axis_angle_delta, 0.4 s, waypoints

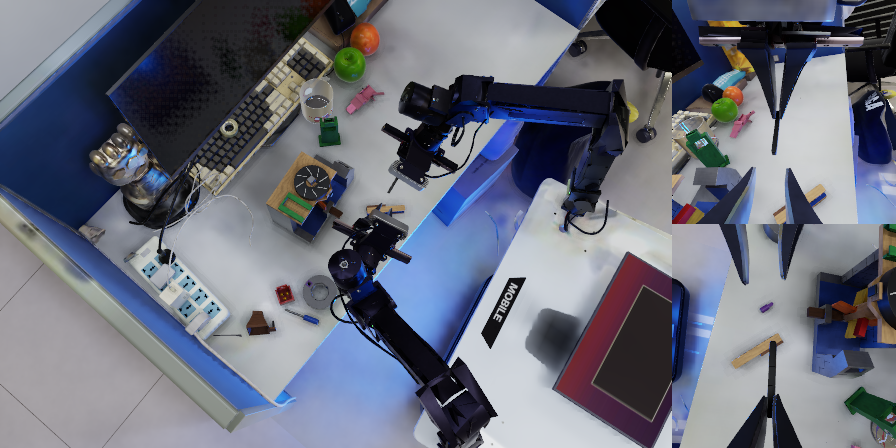R 371 -109 179, 18 50 -85, 97 4 23, 4. L 362 -14 187, 16 -97 -20, -96 -11 -24, 20. Camera 269 337 1332, 14 -23 -96, -86 -50 0

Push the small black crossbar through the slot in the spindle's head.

right position: -0.6 0.7 1.1; rotation: -0.35 0.05 0.94 3.5; gripper: 0.0
left position: -0.2 -0.1 0.0; rotation: -0.07 0.40 -0.92 0.9; gripper: 1.9
